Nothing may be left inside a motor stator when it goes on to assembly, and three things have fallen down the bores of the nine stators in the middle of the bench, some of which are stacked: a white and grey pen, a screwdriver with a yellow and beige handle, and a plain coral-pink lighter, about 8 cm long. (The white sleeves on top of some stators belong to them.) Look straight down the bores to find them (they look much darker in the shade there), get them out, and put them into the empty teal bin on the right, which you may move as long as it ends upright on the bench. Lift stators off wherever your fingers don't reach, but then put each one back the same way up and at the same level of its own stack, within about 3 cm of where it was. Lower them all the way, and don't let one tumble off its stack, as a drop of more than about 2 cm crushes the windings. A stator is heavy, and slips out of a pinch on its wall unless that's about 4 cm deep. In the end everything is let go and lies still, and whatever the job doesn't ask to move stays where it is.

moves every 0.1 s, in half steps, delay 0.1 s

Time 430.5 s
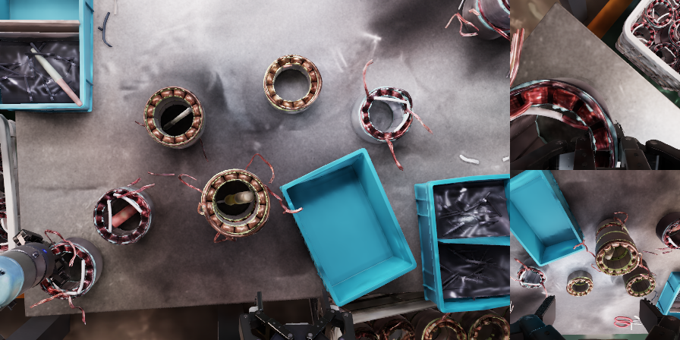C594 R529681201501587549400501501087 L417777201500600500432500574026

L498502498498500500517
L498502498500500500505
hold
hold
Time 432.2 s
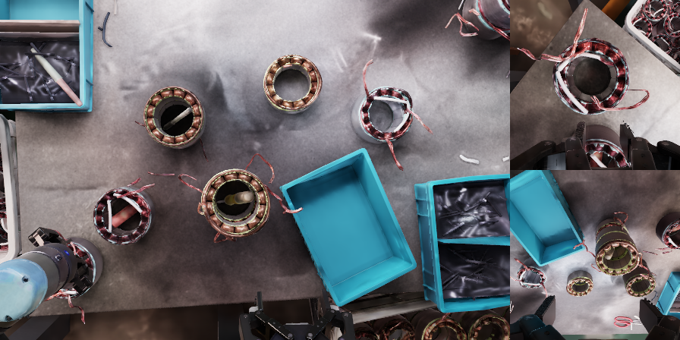C594 R529681201501587549400501501087 L437750206500600500434500575040

L629482527498504502500
L594488520
L567492514
L529498506
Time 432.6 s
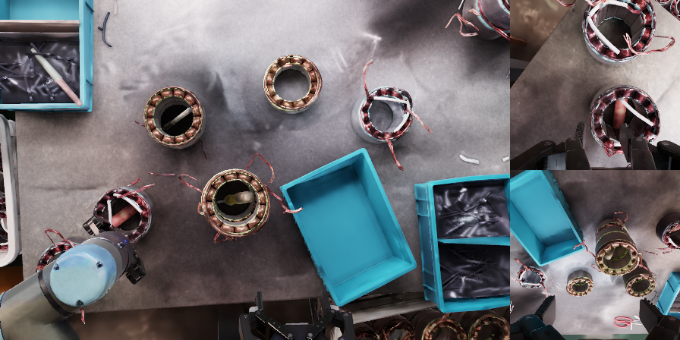C594 R529681201501587549400501501087 L458747210500600500436500577040

L514500501
hold
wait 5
L500516500
L500532500
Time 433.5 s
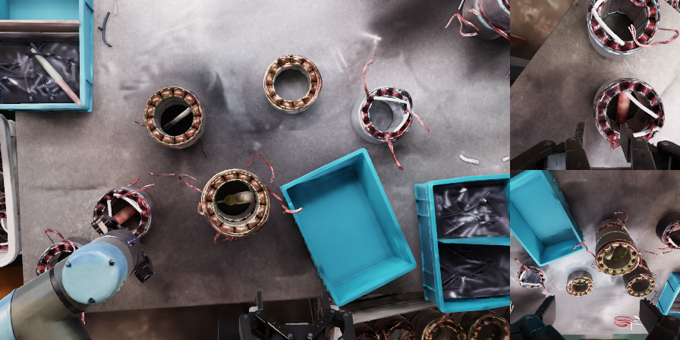C594 R529681201501587549400501501087 L461747211500600500436500577040

L498568500500502500500
L498590500
L498604500
L500600500
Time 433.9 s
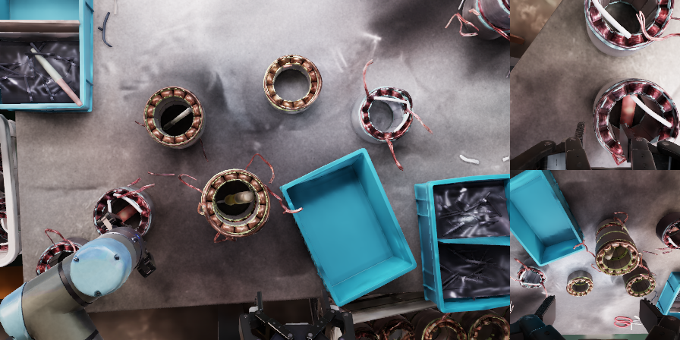C594 R529681201501587549400501501087 L461759210500600500436500577040

L500584500
L500570500
L500550500
L500544500
